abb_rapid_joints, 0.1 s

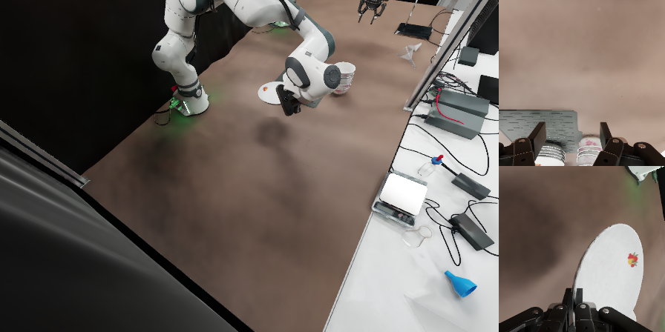R joints 13 31 -12 -96 24 88 112, 498 -413 155, -57 31 -76, -65 40 65, 7. L joints -7 17 5 -117 -48 123 -61, 581 394 174, 1 -60 -80, 100 2 0, 64. Camera 850 -1139 860, -36 42 -83, 83 55 -8
T_ROB_R: MoveAbsJ [13.3,30.6,-12.2,-96.2,24.0,88.4,112.1], vmax, fine, tool0;
T_ROB_R: g_MoveTo 6.9;
T_ROB_L: MoveAbsJ [-6.7,17.0,5.4,-116.7,-47.8,123.3,-61.2], vmax, fine, tool0;
T_ROB_L: g_MoveTo 64.0;

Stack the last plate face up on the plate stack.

T_ROB_R: MoveAbsJ [14.4,27.2,-11.3,-100.2,29.4,91.4,116.7], vmax, fine, tool0;
T_ROB_R: g_MoveTo 0.0;
T_ROB_L: g_MoveTo 64.8;
